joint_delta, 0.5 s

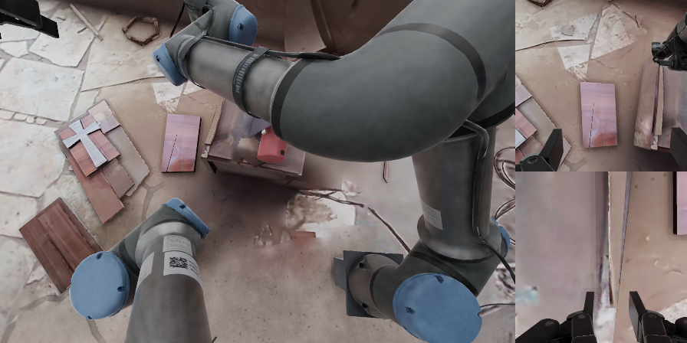R joints -42 -135 -68 -66 89 232, 617 170 238, 3 -1 -100, 8 100 0, 31. L joints -44 -54 -111 -84 69 40, 378 371 610, 49 -1 -87, 2 -100 3, 87. Camera 107 4 841, 29 4 -96, 6 -100 -3

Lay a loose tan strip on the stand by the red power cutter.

R449527523458507244499
